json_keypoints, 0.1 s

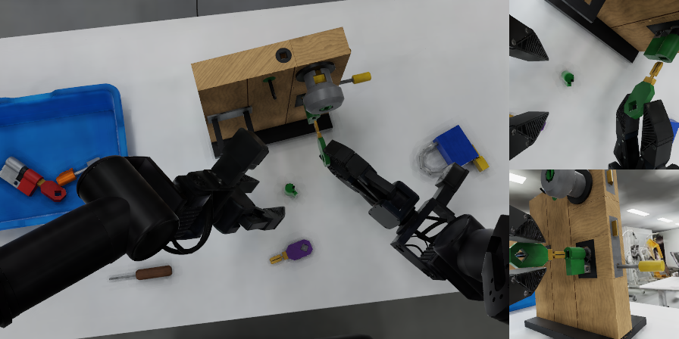R 475 -118 148, 73 68 4, -3 9 -100, 30. L 414 -2 111, 13 -51 -85, -80 -56 22, 61. Camera 233 38 1178, 22 -2 -98, -11 -99 0
{"right": {"points": [386.9, -199.8, 142.4, 475.6, -120.7, 172.4, 474.3, -116.2, 122.9]}, "left": {"points": [398.8, 59.2, 213.7, 381.6, -24.5, 120.2, 446.3, 21.3, 102.6]}}

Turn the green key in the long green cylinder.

{"right": {"points": [392.0, -198.7, 143.5, 480.3, -118.3, 158.8, 479.8, -116.4, 138.9]}, "left": {"points": [399.0, 59.1, 213.7, 381.3, -25.0, 120.4, 446.8, 21.4, 102.4]}}
